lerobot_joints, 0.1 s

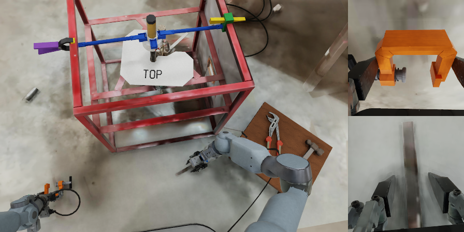R joints -19 46 -67 63 9 19 -42, 309 -192 11, -20 49 -85, 93 37 0, 44. L joints -14 -21 126 -89 71 10 9, 285 487 61, 34 0 -94, 0 100 0, 82. Camera 170 -26 1297, 32 -9 -94, -14 -99 5
{"right_j1.pos": -18.7, "right_j2.pos": 45.9, "right_j3.pos": -67.4, "right_j4.pos": 62.8, "right_j5.pos": 9.1, "right_j6.pos": 19.5, "right_j7.pos": -42.4, "right_grip.pos": 44, "left_j1.pos": -14.3, "left_j2.pos": -21.2, "left_j3.pos": 125.8, "left_j4.pos": -88.9, "left_j5.pos": 71.5, "left_j6.pos": 10.2, "left_j7.pos": 9.0, "left_grip.pos": 81}

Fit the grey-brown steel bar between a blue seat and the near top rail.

{"right_j1.pos": -18.6, "right_j2.pos": 45.7, "right_j3.pos": -67.4, "right_j4.pos": 63.3, "right_j5.pos": 9.1, "right_j6.pos": 19.0, "right_j7.pos": -42.5, "right_grip.pos": 43, "left_j1.pos": -14.3, "left_j2.pos": -21.2, "left_j3.pos": 125.8, "left_j4.pos": -88.9, "left_j5.pos": 71.5, "left_j6.pos": 10.2, "left_j7.pos": 9.0, "left_grip.pos": 40}
